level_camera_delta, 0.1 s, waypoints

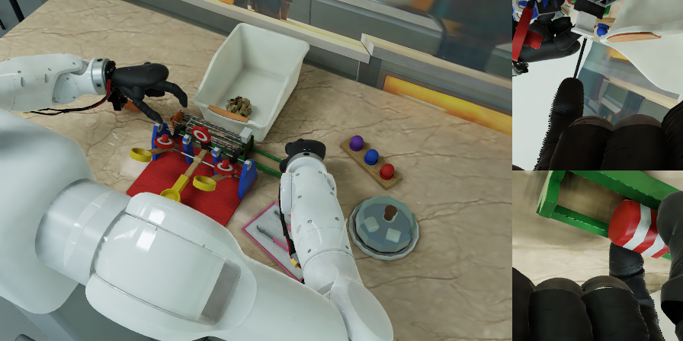R 82 943 679, -36 91 22, -51 0 -86, 21, tips -24 -126 194, -17 -159 187, -18 -125 116, -7 -127 104, 11 -118 94. L -188 828 760, 57 48 -66, 82 -26 51, 51, tips -24 122 213, -18 178 196, -20 130 109, -8 128 98, 9 125 91. Camera 964, 0 81 59, 100 0 0

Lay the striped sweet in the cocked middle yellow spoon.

R500480500500501499488t500500500i499499501 L500500500499500499502t502501500i501498499
